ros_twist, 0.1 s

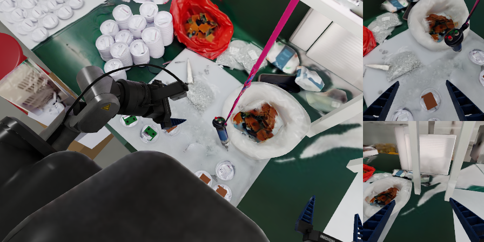R 337 -323 230, 93 24 -28, 26 -97 2, 101. L 333 158 142, 55 -43 -72, -62 -79 -1, 85. Camera 131 -13 879, 22 18 -96, 62 -78 0

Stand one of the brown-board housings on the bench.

right_twist: {linear: {x: 0.000, y: 0.000, z: 0.000}, angular: {x: 0.00, y: 0.00, z: 0.00}}
right_gripper: {position: 0.101}
left_twist: {linear: {x: -0.138, y: -0.229, z: -0.104}, angular: {x: 0.10, y: 0.14, z: -0.54}}
left_gripper: {position: 0.084}
